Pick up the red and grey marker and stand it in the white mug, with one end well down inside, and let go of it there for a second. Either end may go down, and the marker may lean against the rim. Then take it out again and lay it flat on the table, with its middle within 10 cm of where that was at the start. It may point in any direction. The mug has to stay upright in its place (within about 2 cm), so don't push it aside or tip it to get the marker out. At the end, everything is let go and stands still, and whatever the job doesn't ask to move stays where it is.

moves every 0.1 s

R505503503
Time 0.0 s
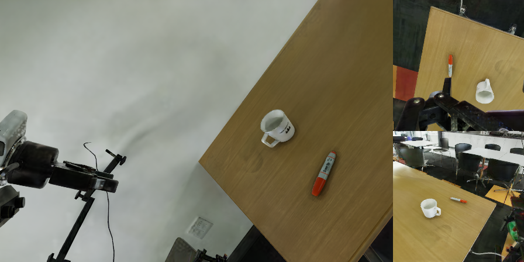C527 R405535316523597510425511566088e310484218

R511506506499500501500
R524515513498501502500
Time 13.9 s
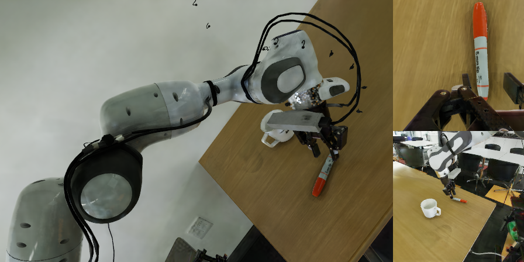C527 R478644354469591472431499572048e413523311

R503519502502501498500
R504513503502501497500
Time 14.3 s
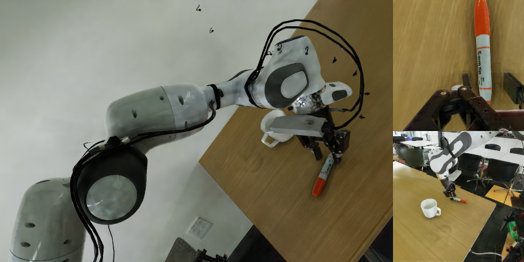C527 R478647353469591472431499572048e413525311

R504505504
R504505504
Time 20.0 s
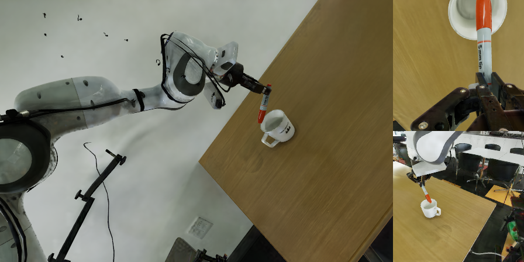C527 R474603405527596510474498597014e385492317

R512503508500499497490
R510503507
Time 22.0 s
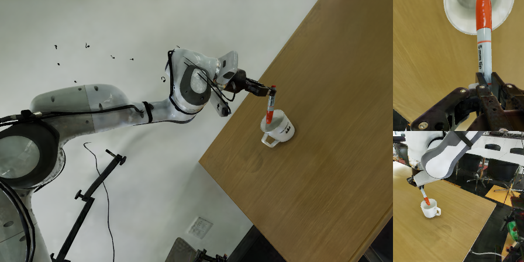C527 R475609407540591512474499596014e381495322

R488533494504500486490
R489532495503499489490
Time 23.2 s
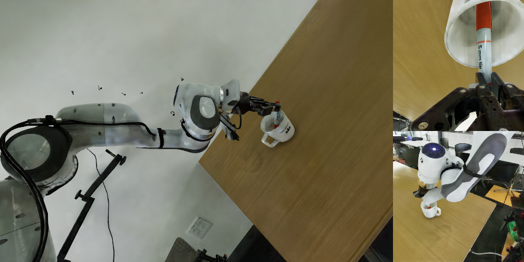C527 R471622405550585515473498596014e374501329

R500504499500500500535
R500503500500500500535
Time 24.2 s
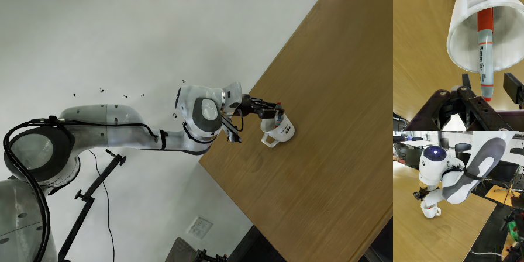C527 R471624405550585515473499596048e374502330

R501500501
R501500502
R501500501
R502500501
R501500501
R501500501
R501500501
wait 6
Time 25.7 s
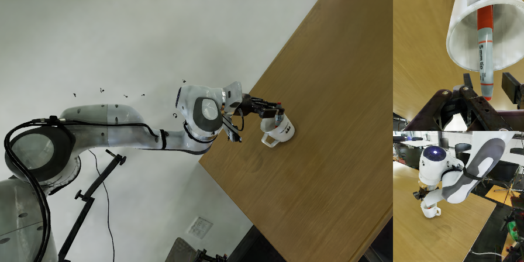C527 R471624405551585516473499596039e374502330

R500500501500500500460
R499501500500500500465
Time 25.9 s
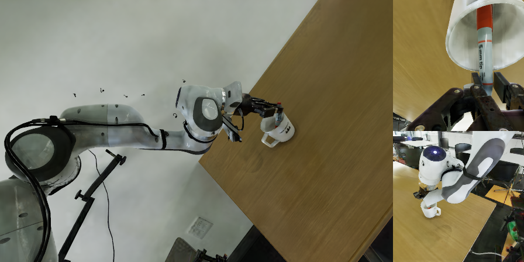C527 R471624405551585516473498596024e374502330

R499501500500500500475
R499500500500500500486
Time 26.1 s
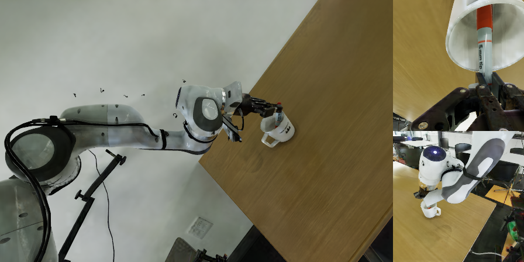C527 R471624405551585516473499596014e374502330

R499500500500500500486
R499500500500500500486
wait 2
R500498500
R500496500
R502488501
R504481501
R507467501500500501490
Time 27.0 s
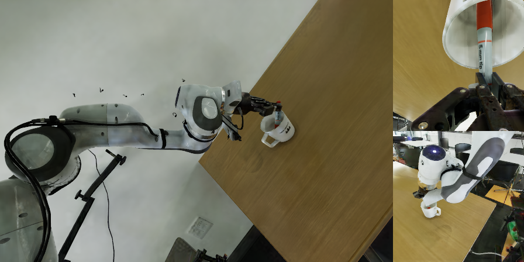C527 R471623406551584516473498596014e374502330

R510455500499499503490
R512444492496496508490
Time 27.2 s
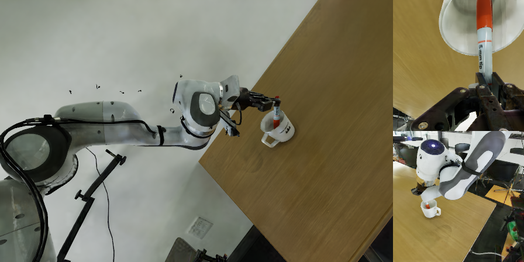C527 R474617407551584517473497596014e375499328

R512438486494493513490
R510446467492490518490
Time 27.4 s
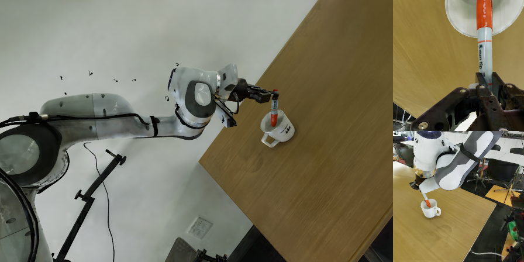C527 R476610406546587516470498595014e379495323

R508457452492488521490
R503479439490485523490
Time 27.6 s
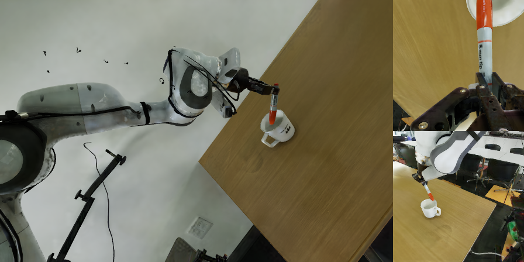C527 R479605401539591515467499595014e384490317

R498497433489484525490
R492515431488482527490
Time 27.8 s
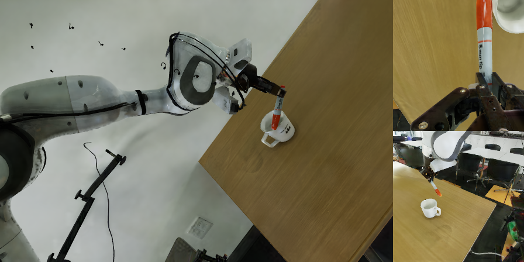C527 R482604389525596511460500592014e390487309

R489526433487481529490
R489536438485480529490
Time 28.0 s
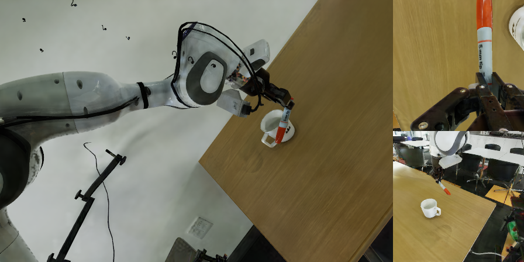C527 R481609377511599505452501588014e394487305

R492543443484479529490
R495554454484480528490
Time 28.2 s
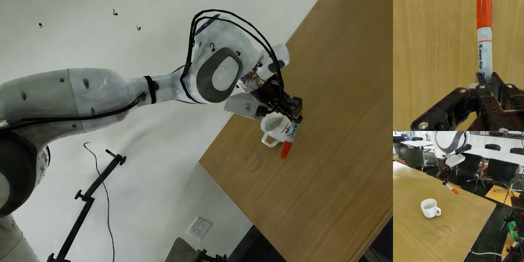C527 R480613369500600498446502584014e398489303

R497562462484482526490
R499564475486484522490
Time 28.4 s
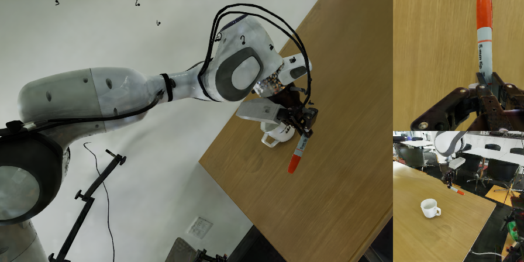C527 R479624359485598487438501578014e404498305

R501563482488486518490
R502553490491489513490
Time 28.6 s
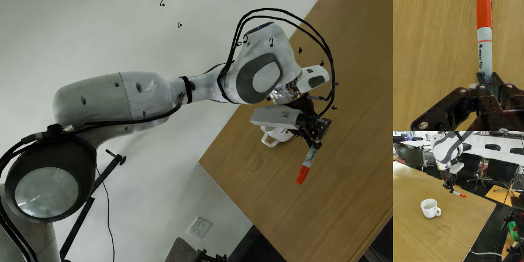C527 R478632357479596482434500575014e408505307

R503544494493492508490
R504532497496495505490
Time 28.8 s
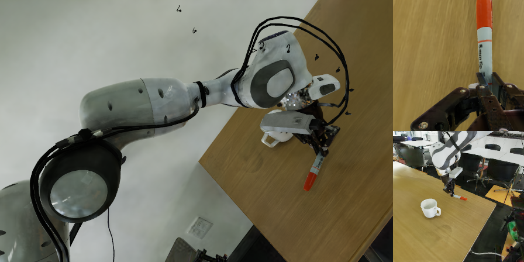C527 R478642355475594477431499573014e411515309

R504523498497496503490
R503514498498497503490
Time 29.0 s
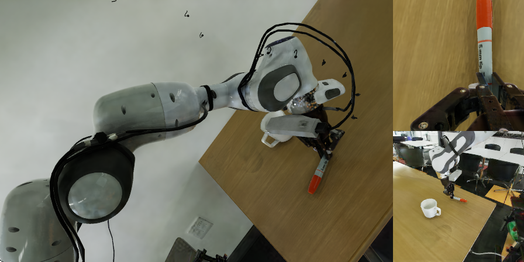C527 R478646355475594477431500572014e412519310

R502509498498497502490
R501504498499498502490
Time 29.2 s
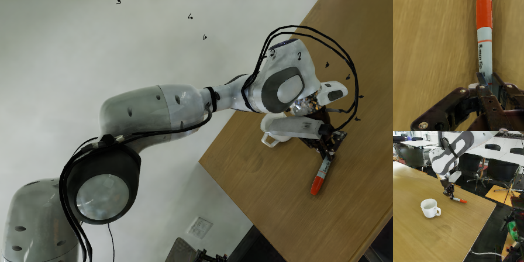C527 R479648355475594476431500572014e413521310

R500501498499498502490
R499498498499498502490
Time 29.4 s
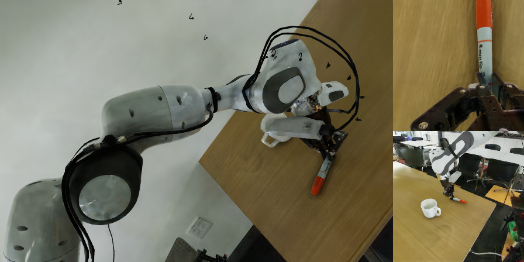C527 R479649355475594476431500572014e413522310

R499498498499498502490
R498498498499498502490
R498498498499498502490
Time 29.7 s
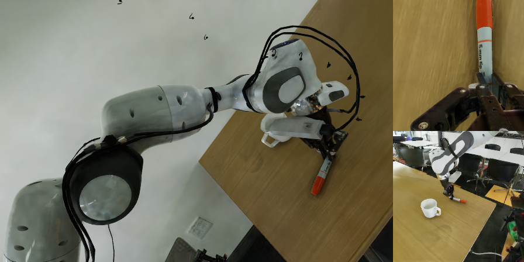C527 R479649355475594476430499572014e413522310

R498498498499498502490
R499498498
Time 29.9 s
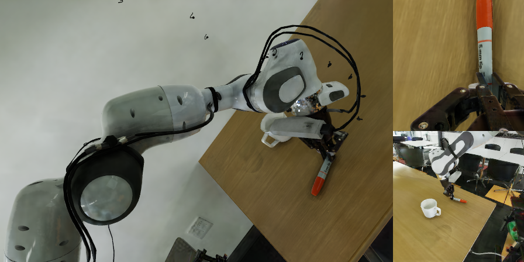C527 R479649355474593476430499571014e413522310

R499498499
hold
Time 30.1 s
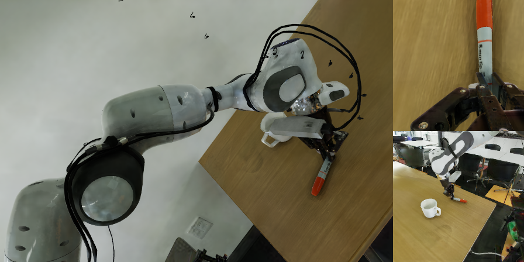C527 R479648355474593475429499571014e413523310

hold
hold
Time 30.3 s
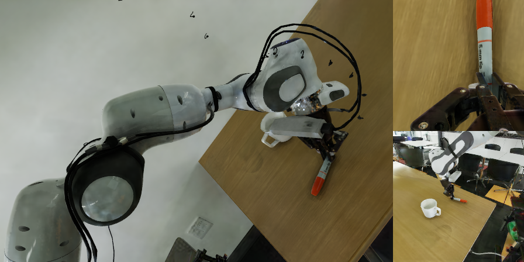C527 R479648355474593475429499571014e413523310

hold
R500500500500500500535
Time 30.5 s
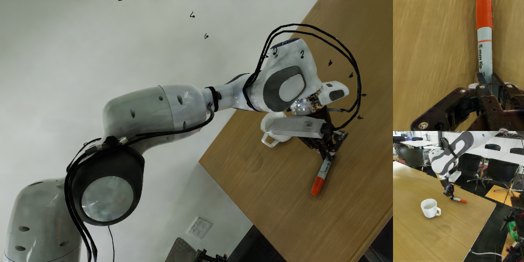C527 R479648355473593475429499571014e413523310

R500500500500500500535
R500499500500500500534
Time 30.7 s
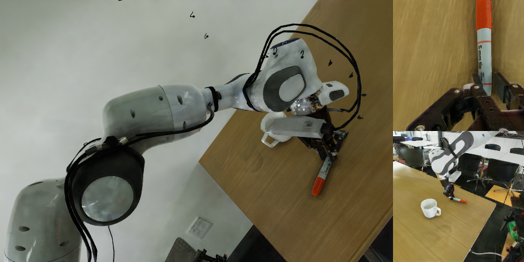C527 R479648355473593475429499571024e413523310

R500498500500500500524
R500495500500500500514
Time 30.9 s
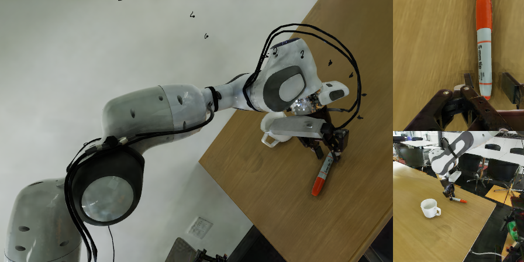C527 R479648355473593475429499571046e413523310

R500492500500500500505
R500481500500500500506
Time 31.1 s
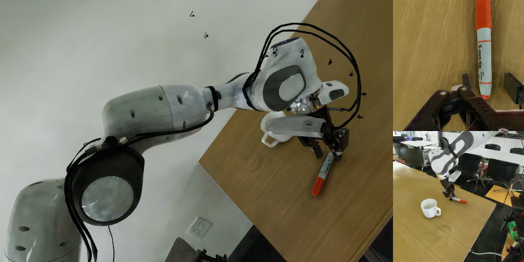C527 R479648355473593475429499571049e413522310

R500470501500500500506
R503453503500500500522
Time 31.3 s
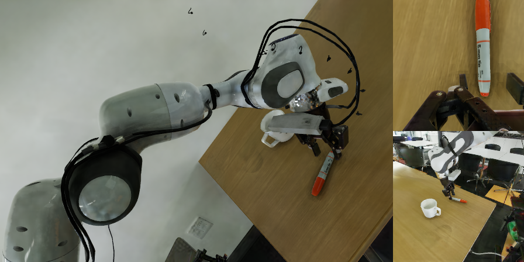C527 R480645355473593475429499571056e413521310

R504439505500500500517
R505436507500500500527
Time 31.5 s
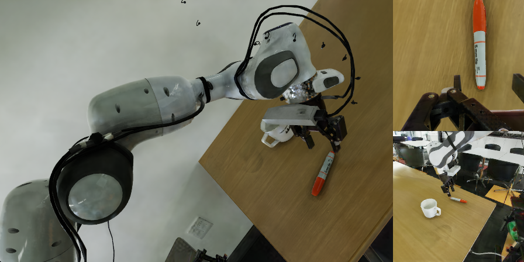C527 R480639356473593475429499571067e412519309

R505438508500500500517
R503452506500500500516
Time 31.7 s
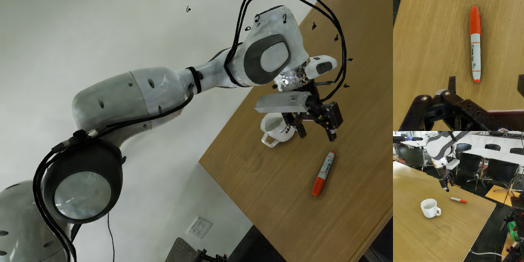C527 R482627358473593475430499571082e411514308

R502466504500499500510
R500482502
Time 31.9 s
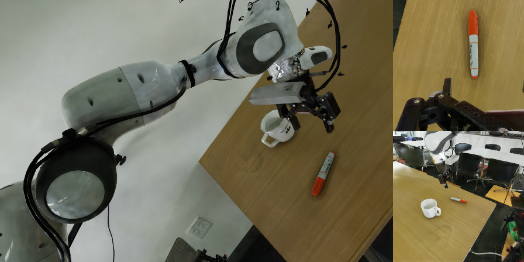C527 R483622358473593475429499571088e411513308

R498492500
R497497500
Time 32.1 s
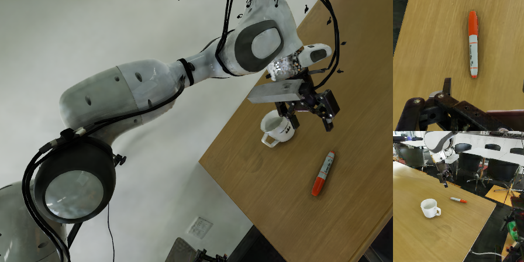C527 R483621359473593475429499571088e411512308

R497498500
R497498500
R497498500
R497498500
R498498500
R498498499
R498499499
R498499499
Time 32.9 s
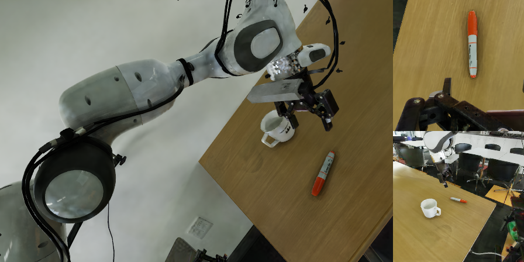C527 R483621359473593475429498570088e411512308

R498499498
R498500498
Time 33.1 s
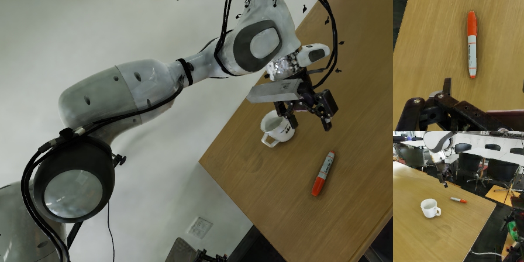C527 R482620359473593475429498570088e410512308

R499500498
hold
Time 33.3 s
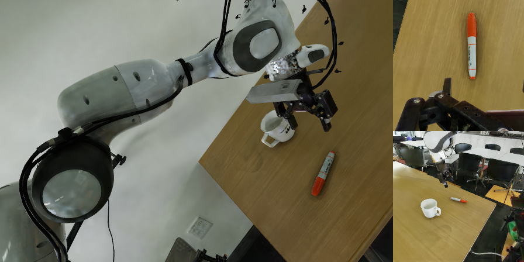C527 R482620359473593475429498570088e410512308

hold
hold
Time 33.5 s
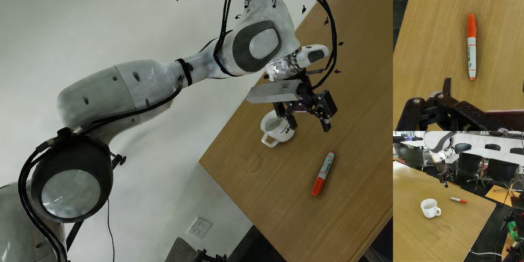C527 R482620358473593475429498570088e410511308

hold
R502501500
R502501500
hold
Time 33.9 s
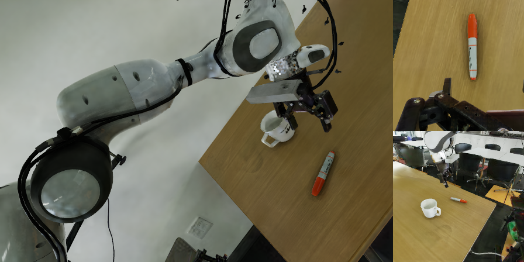C527 R482620358473593475429499570088e410511308

hold
R501501502
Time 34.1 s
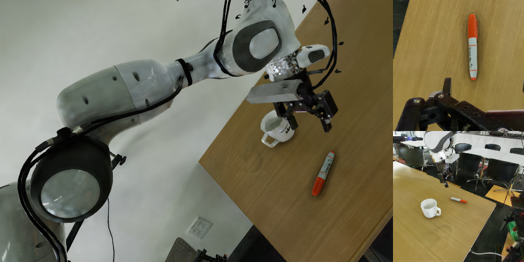C527 R482620358473593475429499570088e410511308

R501501502
R501501502
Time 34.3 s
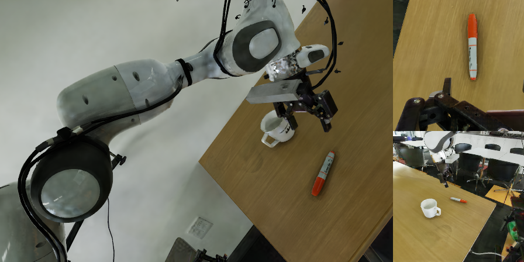C527 R482620358473593475429499570088e410511308

hold
hold
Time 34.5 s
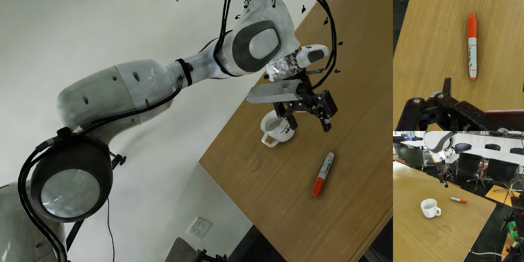C527 R482620358473593475429499570088e410511308

hold
hold
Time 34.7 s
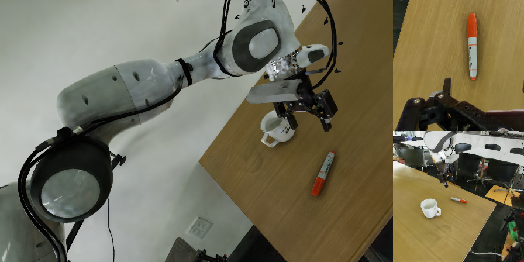C527 R482620358474593475429499570088e410511308

done
